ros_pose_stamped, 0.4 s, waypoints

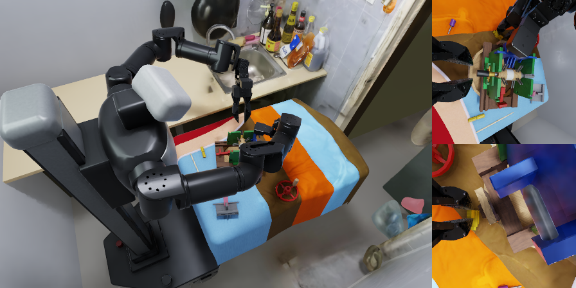R 559 -46 41, -1 1 -100, 70 71 0, 16. L 457 134 188, -19 -50 -84, -95 31 3, 26. Camera 32 -555 1146, 23 53 -82, 92 -40 0
right_pose: {position: {x: 0.5585, y: -0.0461, z: 0.0410}, orientation: {x: -0.378, y: -0.926, z: -0.002, w: 0.007}}
right_gripper: {position: 0.0161}
left_pose: {position: {x: 0.4570, y: 0.1341, z: 0.1882}, orientation: {x: 0.568, y: -0.774, z: 0.154, w: 0.234}}
left_gripper: {position: 0.0256}

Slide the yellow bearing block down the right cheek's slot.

right_pose: {position: {x: 0.5585, y: -0.0461, z: 0.0810}, orientation: {x: -0.380, y: -0.925, z: -0.005, w: 0.011}}
right_gripper: {position: 0.0000}
left_pose: {position: {x: 0.4399, y: 0.1198, z: 0.2132}, orientation: {x: 0.639, y: -0.740, z: 0.166, w: 0.132}}
left_gripper: {position: 0.0421}
